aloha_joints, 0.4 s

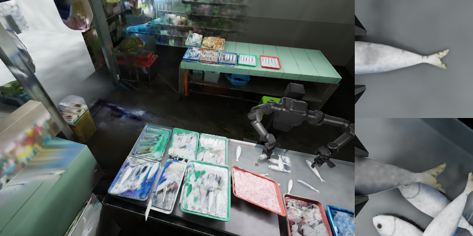R joints 73 -142 -49 -108 -23 15 50, 393 -127 94, -10 13 -99, 76 66 0, 55. L joints 83 89 53 -125 141 10 60, 305 379 60, 14 8 -99, 56 -83 1, 69. Camera 1717 -632 1717, -66 -26 -71, -37 93 0
[1.449, 1.552, 0.926, -2.179, 2.469, 0.172, 1.040, 0.65, 1.270, -2.474, -0.864, -1.893, -0.405, 0.264, 0.869, 0.51]

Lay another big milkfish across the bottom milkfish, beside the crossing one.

[1.456, 1.561, 0.918, -2.171, 2.465, 0.166, 1.033, 0.66, 1.329, -2.704, -0.863, -1.634, -0.159, -0.255, 0.942, 0.46]
